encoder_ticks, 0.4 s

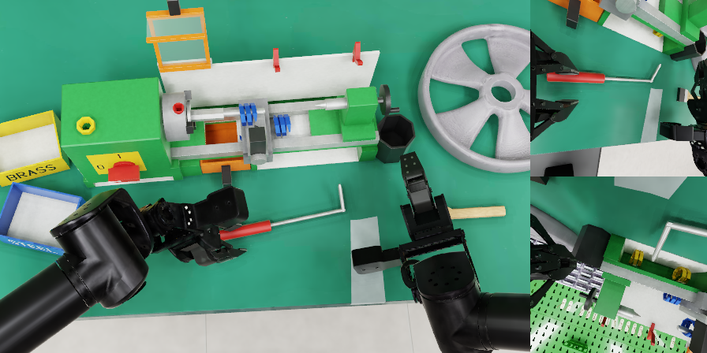R joints -54 -44 114 -101 5 62 -40, 532 -215 80, 98 13 -14, 9 33 94, 0. L joints -36 45 -64 -103 22 40 -37, 418 82 34, 11 -57 -81, -98 -18 -1, 38. Camera 139 38 1089, 35 -1 -94, -3 -100 0
1432,1549,3342,898,2104,2756,1595,0,1644,2558,1315,879,2298,2500,1629,38

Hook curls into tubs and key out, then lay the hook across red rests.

1432,1549,3342,898,2104,2756,1595,0,1635,2552,1311,902,2294,2496,1618,38
